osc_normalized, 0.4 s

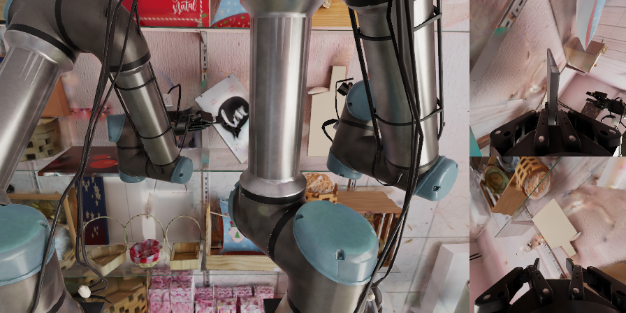R 468 -460 250, 89 -40 -21, 45 74 50, 62. L 568 -57 168, 42 -91 -5, -75 -37 55, 13. Camera -342 -67 418, 93 -5 -38, -4 -100 2

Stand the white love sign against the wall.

[0.000, 0.000, 0.000, 0.000, 0.000, 0.000, -0.41, 0.092, -0.075, 0.062, 0.120, -0.097, -0.153, 0.99]
